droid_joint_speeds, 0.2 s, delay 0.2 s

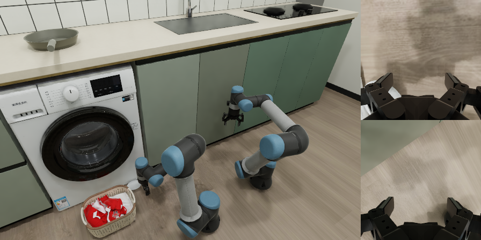R joints -203 -117 117 -89 -91 17, 324 -247 319, -1 -1 -100, -64 -76 1, 85. L joints -170 -77 133 -151 -93 110, 407 446 36, 10 -3 -99, -98 17 -10, 85. Camera -492 804 1295, 65 -47 -59, -59 -81 0

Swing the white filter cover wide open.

[0.00, 0.00, 0.00, 0.00, 0.00, 0.00, 0.00, 0.00, 0.01, 0.00, -0.01, 0.00, 0.00, 0.00]
